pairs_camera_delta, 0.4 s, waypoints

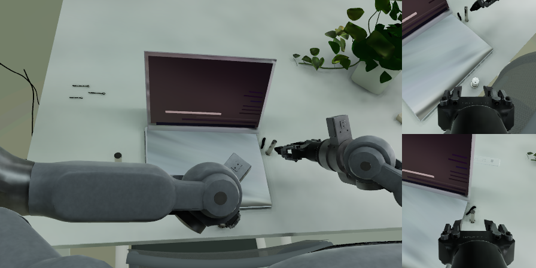R 232 36 973, -34 -5 94, 93 -19 33, 51. L 47 180 815, 12 30 95, 77 58 -28, 52. Camera 847, 15 -59 -79

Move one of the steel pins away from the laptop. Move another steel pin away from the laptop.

R: position x=-3 y=+0 z=+5 rotation rx=-0.2 ry=+0.4 rz=-0.4 grip=-1 | L: position x=+6 y=+6 z=+5 rotation rx=-0.9 ry=+0.1 rz=+1.1 grip=-1
